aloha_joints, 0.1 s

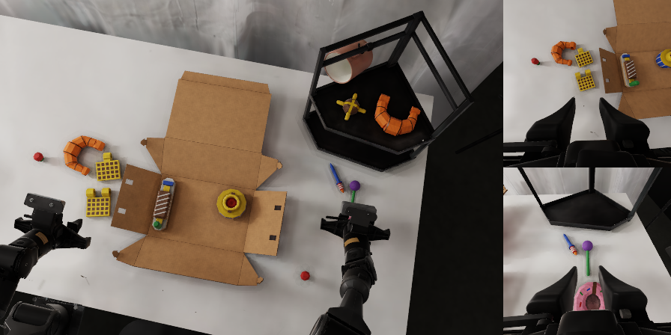R joints -15 102 -40 -49 -22 34, 408 -365 51, 75 3 -67, 5 -100 0, 37. L joints -1 52 -35 -5 46 6, 223 282 162, 50 -3 -86, -7 -100 0, 43. Camera 122 -165 1272, 27 6 -96, 21 -98 0
[-0.023, 0.907, -0.608, -0.092, 0.805, 0.104, 0.44, -0.261, 1.787, -0.702, -0.851, -0.389, 0.592, 0.38]

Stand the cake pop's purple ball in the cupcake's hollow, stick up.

[-0.023, 0.907, -0.608, -0.092, 0.805, 0.104, 0.43, -0.264, 1.789, -0.706, -0.850, -0.391, 0.593, 0.37]
